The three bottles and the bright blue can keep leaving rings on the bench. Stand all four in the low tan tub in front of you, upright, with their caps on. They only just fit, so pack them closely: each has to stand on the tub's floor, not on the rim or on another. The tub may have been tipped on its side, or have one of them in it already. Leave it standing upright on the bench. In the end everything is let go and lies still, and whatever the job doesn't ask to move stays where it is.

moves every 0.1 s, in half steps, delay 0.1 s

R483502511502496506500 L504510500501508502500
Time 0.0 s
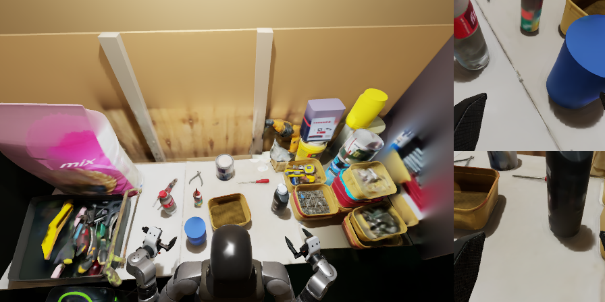C551 R575719317460530587591503540083e564722248 L442720317536557574591495460082e441717252

R466506523505490513500 L507520501502514504500
R438510537505480522500 L508520503502516506500
R417514546505474526500 L505518502502516506500e499486483
R391516550499464529500 L506518504502520504500e493478483
R371518550496456528500 L511516506503524501500
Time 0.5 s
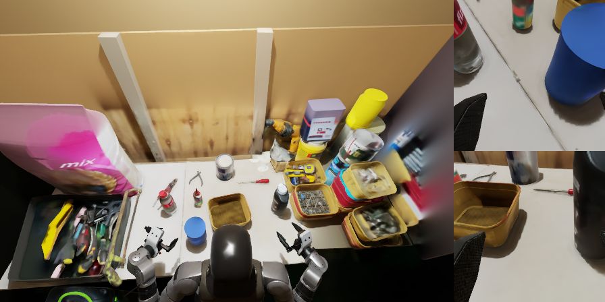C551 R564720324447521582585514551083e563725253 L443724318541558571587497452082e441717251

R367516539493452520500 L514514513505534502500
R371516528490452513500 L514518512504540500500
R393512515491460504500 L517522515504552500500e469478528
R412508507493468499500 L519524514505558496500e464476539
R433506500496476495500 L524518511507562491500
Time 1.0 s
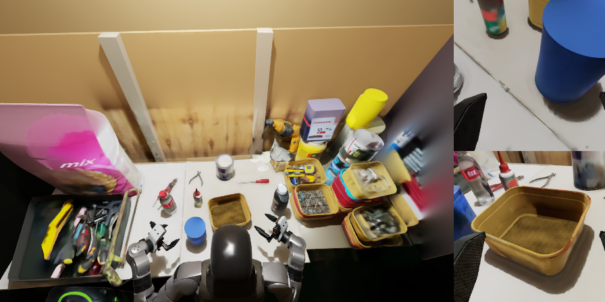C551 R539724332422517561563527573083e563729264 L446729320560556557570498428082e437713254

R445504499498480496500 L525516509508560488500
R433504496497478493500 L522516501507554491500
R416506496498472490500 L521514498505548491500e473464544
R386510487501464482500e506500550 L517508495505536491500
R368516480503458475500e499500565 L515504500505526491500
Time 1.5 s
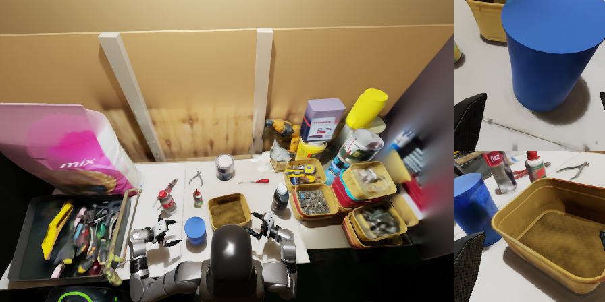C551 R524725332414523546551526582083e562730271 L451733322582550529535498406082e431709265

R353518466506458469500 L509500501504514494500
R351524461510462467500 L503496501503508497500
R364528455513468469500 L501492502e491474504
R375530455515472470500 L500490504e489470505
R403526461515480474500 L500490506
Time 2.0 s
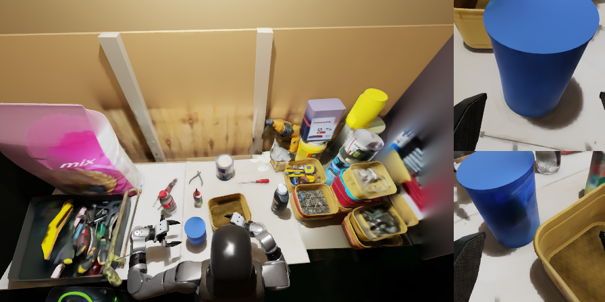C551 R494730327412540525531510594083e558730286 L453734321586547521525497403082e429705269

R423522467513484479500 L502492506
R459514480507492486500 L500494504
R481504491504496494500 L500494504e494482502
R494498496 L499496503e494482502
R495494498
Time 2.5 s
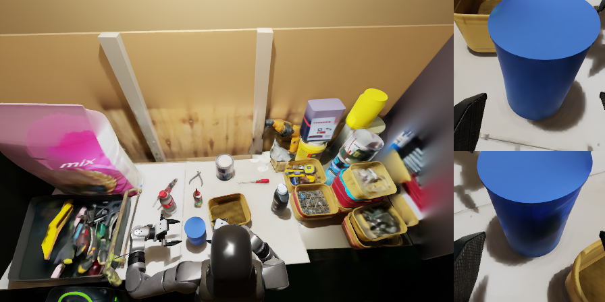C551 R483734322415549520524502597083e550730292 L453733322586546522525499403082e428703269

R495494498
R495492498
R496492500
R496494500
R498496501
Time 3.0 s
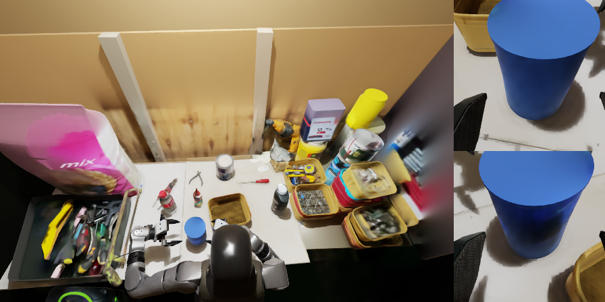C551 R482733321415549520524502597083e550730292 L453733321586546522525498403082e428702269

hold
hold
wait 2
R482510503 L517506504
R465520504 L535512507
R458528504 L544516507
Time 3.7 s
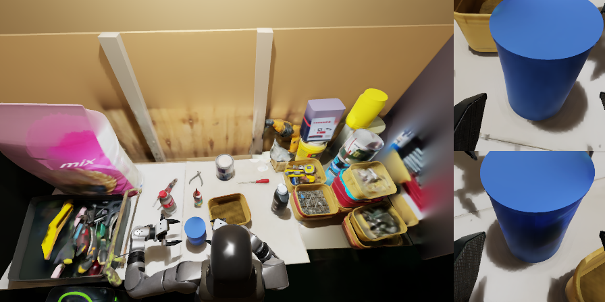C551 R480733322415548520524501597083e549730292 L454733322586546523526499403082e428702269

R460528504 L544518506
R467520503 L536514504e499494503
R471516504 L531508502e497490503
R477510501 L529502501
R477508497 L528500499
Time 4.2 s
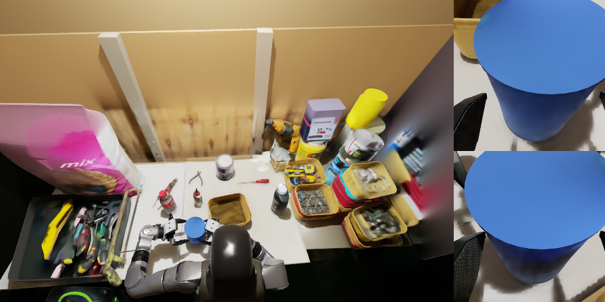C551 R473737323415548522525500597083e544730292 L461736324585547523526498404082e428701270

R484504494 L520498496
R488504492 L519498494
R489502489498496501488 L518498492501506497490
R489500489498496501488 L518498492500506496490
R489502489498496501489 L518498492500506496490
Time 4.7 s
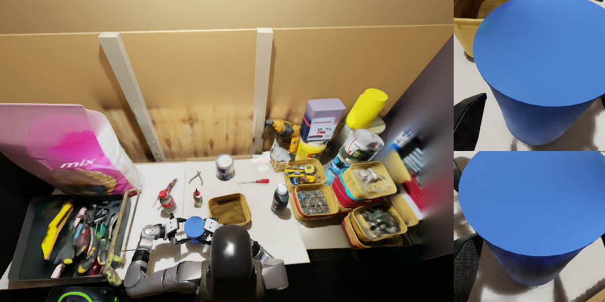C551 R472738324416549523526500597084e543730293 L462736325584548525529499404083e427700270

R489502489 L518498490500506496490
R489500489 L518498490500506496490
R489502489 L518498492502506495490
R489502489 L518498492502506495490
R489500489 L518498492500506496490
R489502489 L518498492500506496490
R489502489 L518498490500506496490
R489500489 L518498490500506496490
R489502489 L518498492502506495490
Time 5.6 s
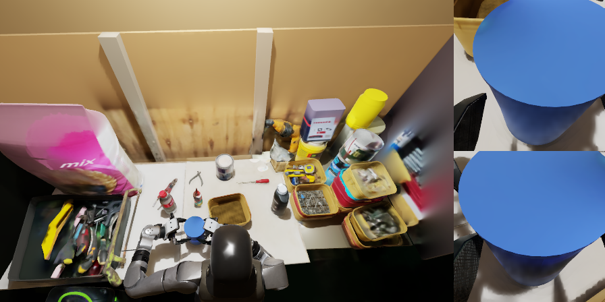C551 R472738324416549523526500597084e543730293 L462736325584549525529499404082e427700270

R489502489 L518498492502506495490
R489502489 L518498492500506496490
R489500489 L518498492502506495490
R489500489 L518498492502506495490
R489502489 L518498490500508496490
R489502489 L518498490500508496490
R486492488 L514494496502506495490
R485482489 L511492500502506495490
R486484488 L511492500502506495490
R486484488500494504490 L513492499502506495490
R485464491500494506490 L513470499502506495490
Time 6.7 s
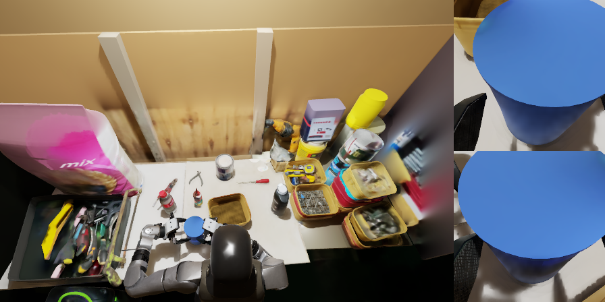C551 R472738325417551523527500596084e541729295 L462736325584549524528499404082e427699270

R485444491500494506490 L511448500502506495490
R479414502503496507490 L505416513504506494490
R474396515504496509490 L499398524506506493490
R477386527501498508490 L500386537504506494490
R482380534501498508490 L503380544503506492490
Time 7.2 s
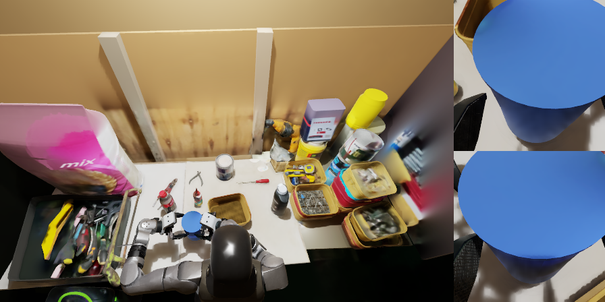C551 R470726328418552524527499596084e535723302 L460724328584550523528498404083e426692272

R497380538499498507490 L521382550502508490490
R514386533493498505490 L538388545499510487490
R527408528490498507490 L555410538495512487490
R532430524490498507490 L561436531493512490490
R529456516492498506490 L559462521492512492490
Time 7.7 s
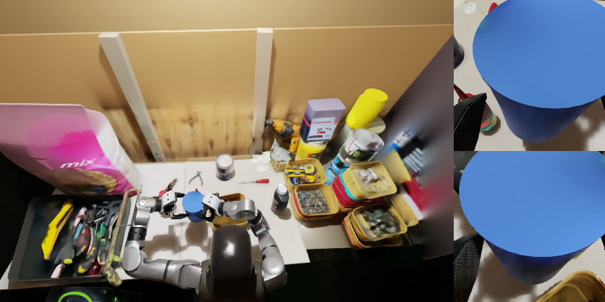C551 R474703340419550529532496595084e538704319 L464701341584549522525501403082e428685284

R521466509493496505490 L552470515497512493490
R518472506496496506490e536470509 L550476511500512494490
R520470507e542466508 L553472512501512493490
R533468512499498507490 L569472519502514495490
R546470517499500507490 L584472523502516495490
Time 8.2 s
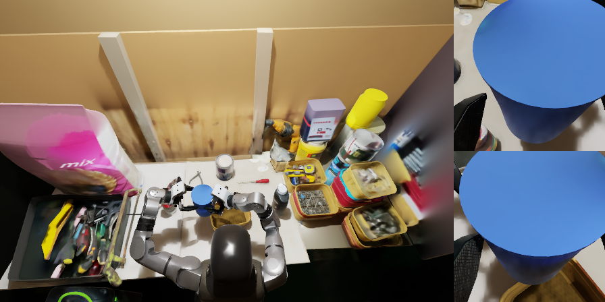C551 R484699346420552530534498594084e549697321 L473698347586548518522497403082e431688295

R566478522500504506490 L602480526502518495490
R575486523501504508490e585482475 L612486529505520496490
R566494518501504508490e582488468 L605494523507518495490
R553498512504502509490 L592498518507518495490
R528496505505500511490 L568496506507516497490
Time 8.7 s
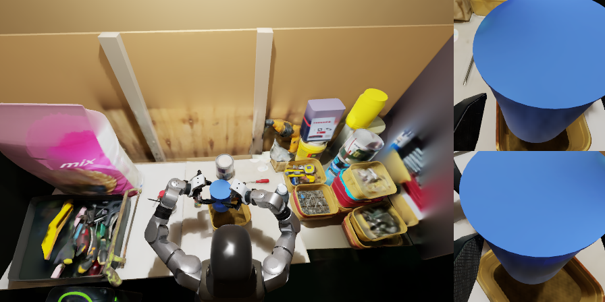C551 R502701351424555535542500591084e565694316 L492700353587548510515494401082e439691308

R519490503507498510490 L556490505509514496490
R519492503507500510490 L556490500511514495490
R525498503507500510490 L562496502510516493490
R528502504508502510490 L564502501510518493490
R525504503508502510490 L564502501510518493490
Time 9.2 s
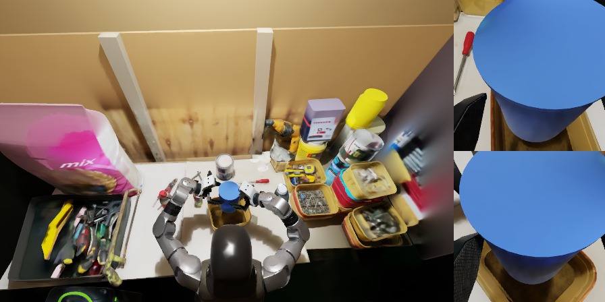C551 R512707353425555538546501589084e573697310 L502706355587549505510493401082e444694312

R511492500508500510490 L547490498510514493490
R495480498508496508490 L533478495510512493490
R487472499508494508490 L526470494510510493490
R487472499507494510490 L523468493510510493490
R486472497507494510490 L523470493510510493490
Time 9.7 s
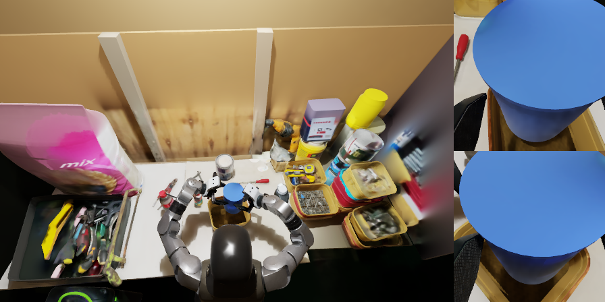C551 R516710353427555541549501587084e576699307 L506709356587549503507494400082e447696314

R486472497507494510490 L523470493510510493490
R488474497506494508490 L521472493508510494490
R488474497506494508490 L521472493508510494490
R486476497506494508490 L521472493508510494490
R486476497506494508490 L520474491508508494490
R486476497506494508490 L520474491508508494490
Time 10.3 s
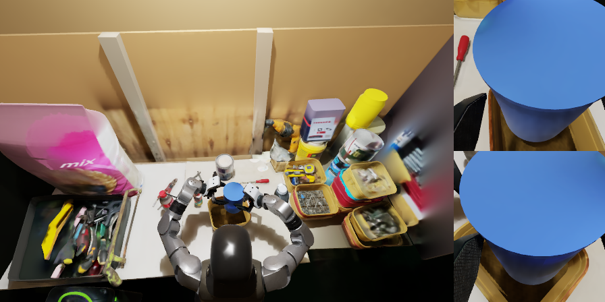C551 R516710353427554541549500587084e576699306 L506709356587548503506494400082e447696314

R488476497506494508490 L520474491508508494490
R488478497505494507490 L520474491508510494490
R488476497506494508490 L520474491508510494490
R486478497504494509490 L520474491508510494490
R486478497506494508490 L521474493508510494490
R488478497505494507490 L521476493508510494490
R488478497505494507490 L520474491508510494490
R487478495503494507490 L520476491508508494490
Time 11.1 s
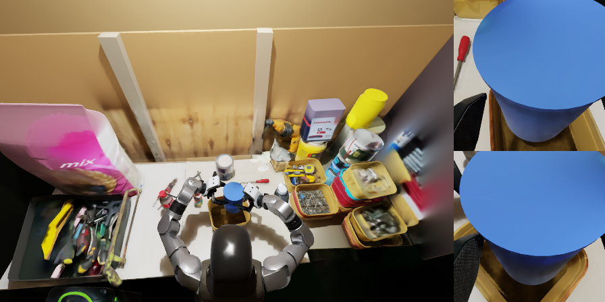C551 R516710354427554541549500587084e576699306 L506709356587548503506494400082e447696314

R485478495504494509490 L520476491508508494490
R487500495506494508490 L520498491509510496490
R488524497506494508490 L522522491509510496490
R488546498508494508490 L523544493511510495490
R488554498508494508490 L524552494514508496490
R487554501510494509490 L523552497514510496490
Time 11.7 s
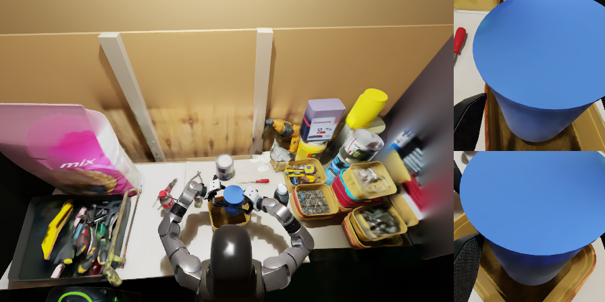C551 R516718353426553541549500587083e577703303 L506717356587549503507494400082e447700313

R488550503510494509490 L523550499516510496490
R488536512509494507490 L523536508513510495490
R486522519508494508490 L523522514511510495490
R484512520508494508490 L521512515511510495490
R484510513506494508490 L520510511509510496490
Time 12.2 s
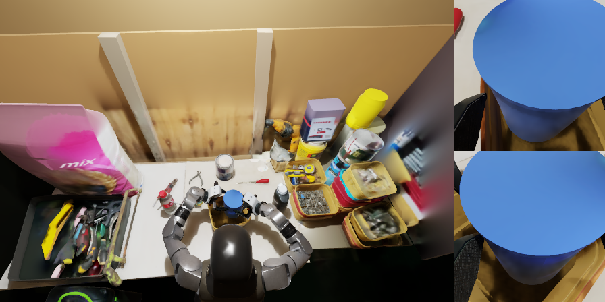C551 R516732355426553542549499587083e576710299 L506731358587549504507496400082e450707312

R486508508506494508490 L521508504511510495490
R486510504506494508490 L522510500509510496490
R487500499506494508490 L523498497509510496490
R486490497505494507490 L524490494509510496490
R487488495502494506490 L523490493506510498490
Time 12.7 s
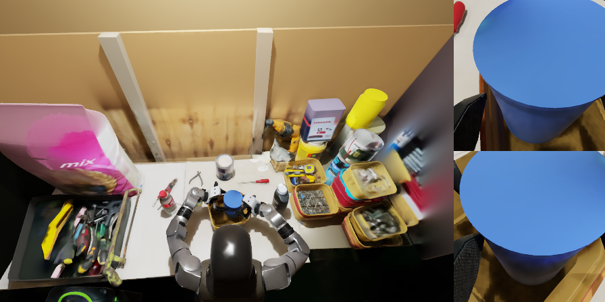C551 R516737357426551543549497587083e574712299 L506735360587548505507499400082e453708313

R487488495502494506490 L523488493506510498490
R487488495502494506490 L522490491506510498490
R487488495502494506490 L522490491506510498490
R487488495502494506490 L522490491506510498490
R487488495502494506490 L523490493506510498490
R487488495502494506490 L523490493506510498490
R487488495502494506490 L522490491506510498490
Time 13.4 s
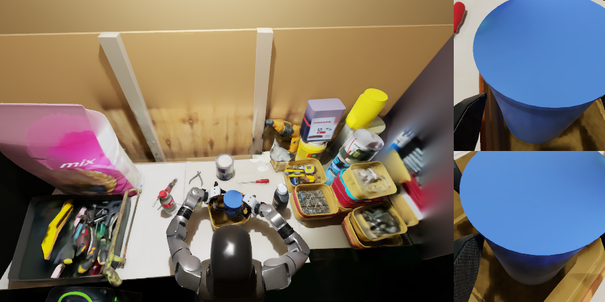C551 R516737357426551544549497587083e574712299 L506735360587548505506499400082e453708313

R487488495502494506490 L522490491506510498490
R487488495502494506490 L522490491506510498490
R487488495502494506490 L522490491506510498490
R491490495502494506507 L515492494506510498507
R498494496502494506500 L507494497506510498500
R503496497500494504514 L500498500504508498514
R507500497500496504500 L494500502504508500500
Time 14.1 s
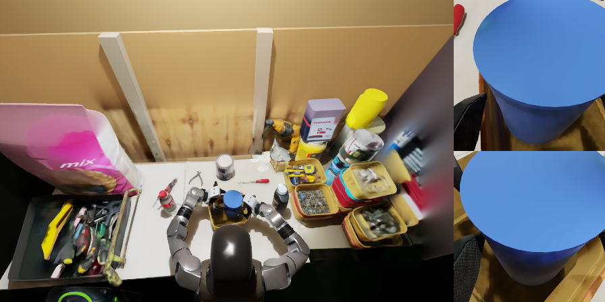C551 R516736357424549543548497588082e575712298 L506735360588547504505500400082e453708313

R525488487 L475488497503506501500
R543476480 L456476494
R543448462499504503500 L433464476502492499500
R529428451497510503500 L424462458498482494500
R493428453495514504500 L425464436497466488500
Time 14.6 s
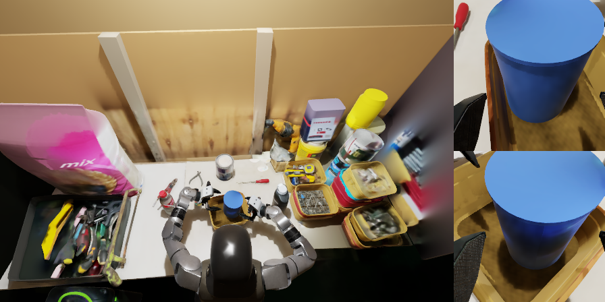C551 R521731351422548541546498589083e579710294 L495732358588546506507500400083e447707308

R464434461495516504500 L437460427499454481500
R460458478494516502500 L438456426500446480500
R470476486493514499500 L440446436505442481500
R464488498492514497494 L443446452510446483500
R450488504492514497494e446522557 L448446465516452487500
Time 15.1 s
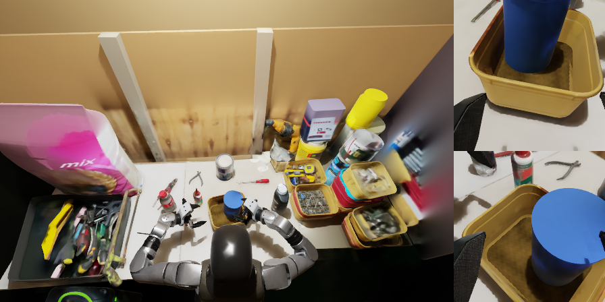C551 R513718345424544548554500584081e578709296 L475731341582541540548489413083e428701279

R422502516491518495493e412528574 L456450477522462491500
R405518527489520489500 L459456480522470495500
R399546543488522488500 L467468484519480499500
R398568552489522485500 L473484481513486501500
R413584561493524483500 L466496466512488503500
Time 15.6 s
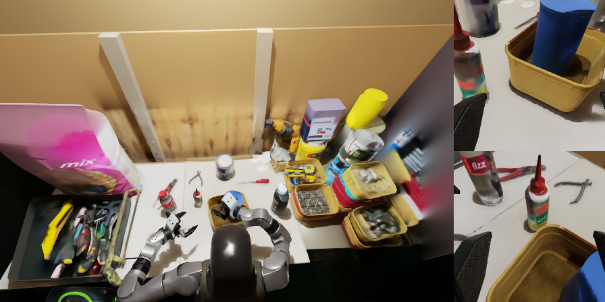C551 R489717349428545553561504579074e557714311 L464724334569531565570492429083e428693260

R426590562497522484500 L456506447510484504500
R450582551500518485500 L455510441509486505500
R465568541502512488500 L463506444509492505500
R489540526502508490500 L481506465504498505500
R503522516501506493500 L490510481e510508483
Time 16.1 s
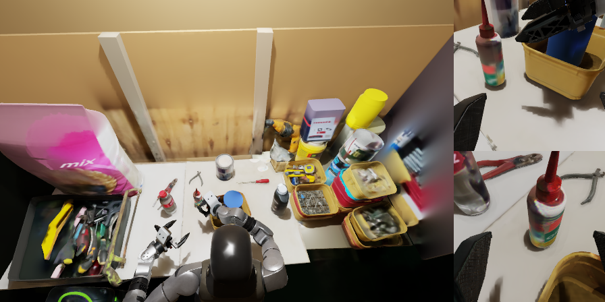C551 R473731358437550559569502572074e541715313 L455724324561524575578498438083e433695248

R508508508502504495500 L501510491e506506493
R508506508 L499512492
R507504506 L501512491494502502500
R507504506 L501510493
R506504504 L500510494
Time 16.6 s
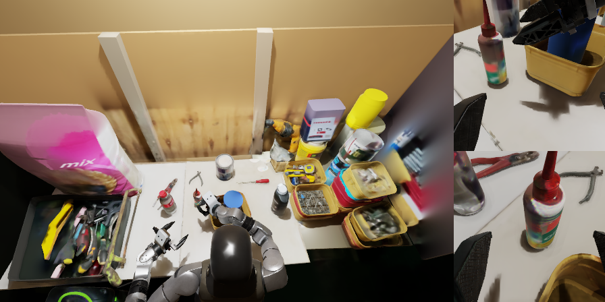C551 R472733359438551560570501572074e540715313 L454724323561524575578500437083e434696246

R506504504 L500508496
R503502503 L498506496
L499504498
hold
hold
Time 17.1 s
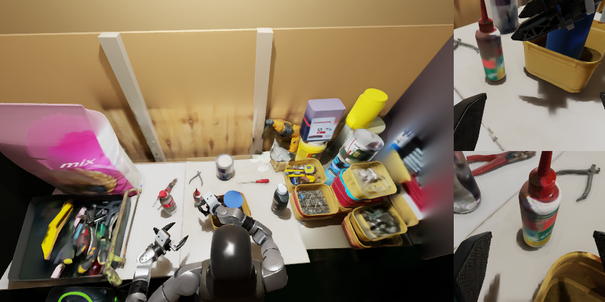C551 R473733359439551560570500571074e540715313 L454725322561526575578499437083e434696246

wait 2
R490506513500492500500
R482514525500486500500
R470526537500484500500
R466534543498486501500
R459538541498492501500
R463540542
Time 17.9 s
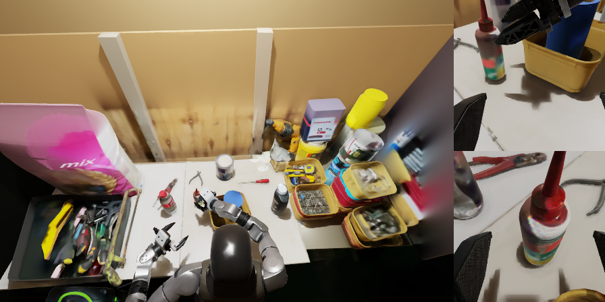C551 R467737366433551554563500578074e534710315 L454725322561526575578499437083e434696246

R472536536
R484532533
R499522522502502499460
R513518516501504497460
R515510509499502498472
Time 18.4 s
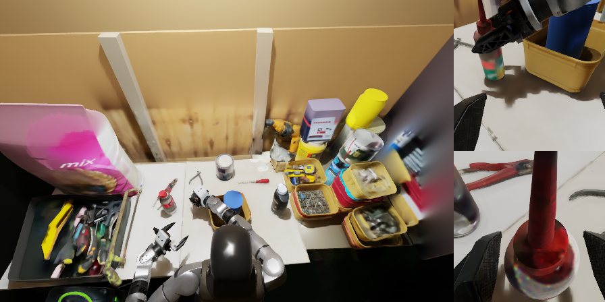C551 R460741371432551553562501578051e518701313 L454725322561526575578499437083e434696246

R505506502499500498488
R504506500501500497488
R502506499501500497489
R504480498
R505454496
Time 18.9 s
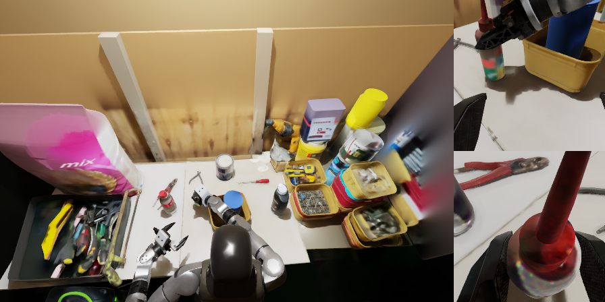C551 R461742372433551554563501578042e519701314 L454725322561526575578499437083e434696246

R504412483501496497490
R493376468502492499490
R509358464501494497490
R517348463499494498490
R532348467499494498490
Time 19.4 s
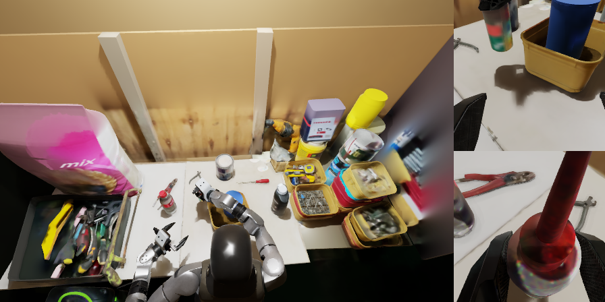C551 R466722371437554556564494577042e531699320 L454725322561526575578499437083e434696246

R542352471e515436515
R559360475498496501490e520432511
R569362479498496501490
R589374484497494499490
R595390479496492500490
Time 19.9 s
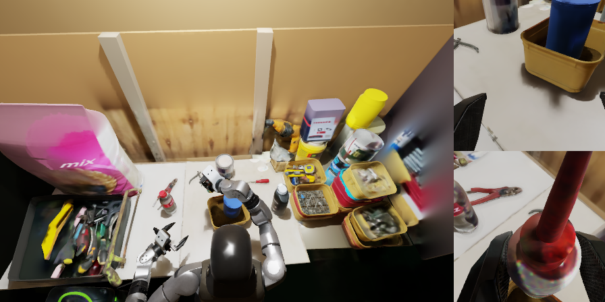C551 R480691367439556556562489578042e538684323 L454725322561526575578499437083e434696246

R603426481494492502490
R597452479495490504490
R573476478498488505490e582480478
R552492478498488505490e569490479
R536508476497488508490
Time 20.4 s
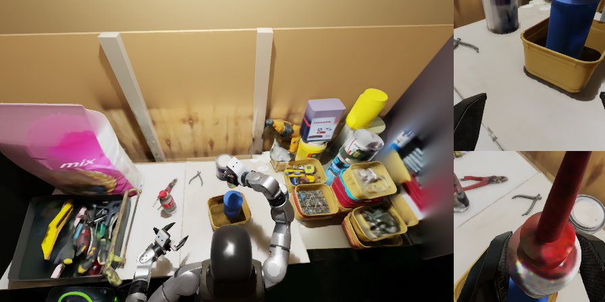C551 R503679365440558554561490579042e555673320 L454725322561526575578499437083e434696246

R531512476499488507490
R543530469500490511490
R551544461502488514490
R547570446503486516490e595566436
R536576437505484517490e589568417
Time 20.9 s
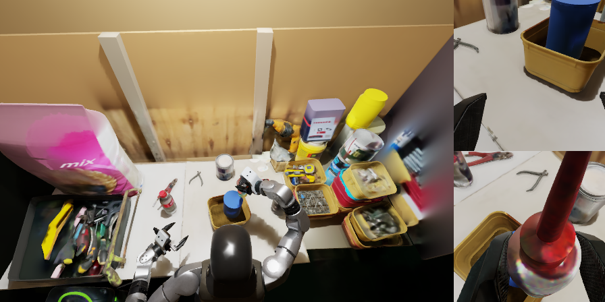C551 R517693360437560548558496582042e570682313 L454725322561526575578499437083e434696246

R513578434506484519490
R500570439509484520490
R498540460516490517490
R501524476516496513490
R498496494515498509490
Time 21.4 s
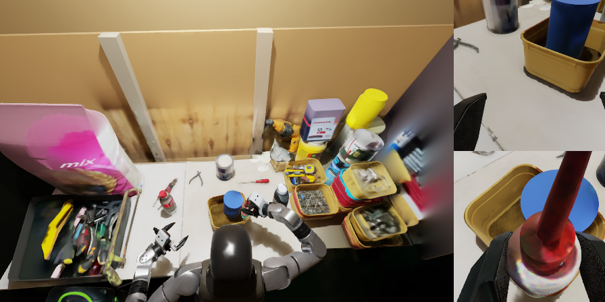C551 R521716345427556539550505586042e583696296 L454725322561526575578499437083e434696246

R500484506513500505490
R503478512510502504490
R504482509508502503490
R504484509505502502490
R504484509505502502490
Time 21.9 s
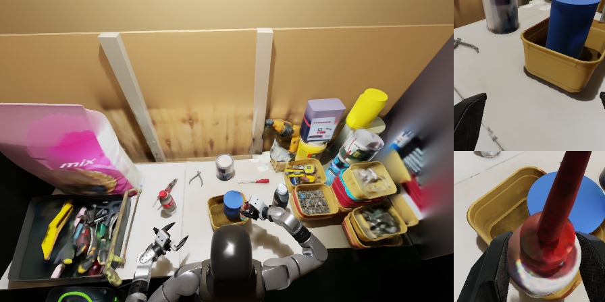C551 R521717343426553540549502587042e584698294 L454725322561526575578499437083e434696246

R503488507
R504492505
R502496504
hold
hold
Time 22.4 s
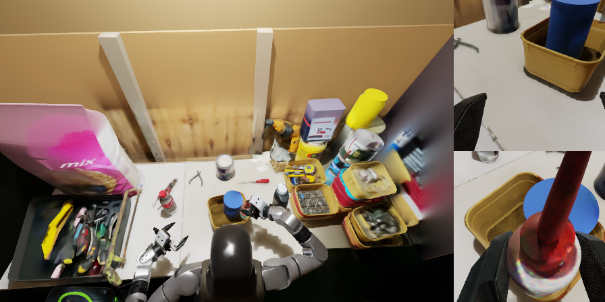C551 R521715344425552542549500587042e584698294 L454725322561526575578499437083e434696246

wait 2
R492502512
R487506525496500502490
R491526521
R501548508
R502556499
